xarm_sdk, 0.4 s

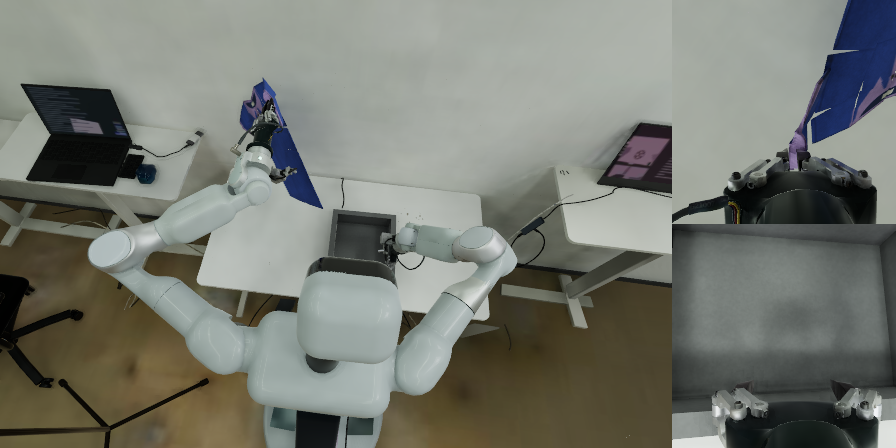R 502 -200 46, 15 21 -97, 99 -4 14, 91. L 674 233 681, 100 4 2, -2 79 -62, 10. Camera -128 -29 1466, 47 3 -88, 11 -99 2
right.set_servo_cartesian([502.2, -199.9, 46.5, 171.7, -12.1, 89.5])
right.set_gripper_position(850)
left.set_servo_cartesian([673.8, 233.5, 680.7, -87.8, 51.9, -85.7])
left.set_gripper_position(96)

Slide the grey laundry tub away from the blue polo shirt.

right.set_servo_cartesian([503.9, -268.1, 45.2, 171.5, -9.8, 89.3])
left.set_servo_cartesian([673.8, 233.6, 680.7, -87.7, 52.0, -85.7])
left.set_gripper_position(0)
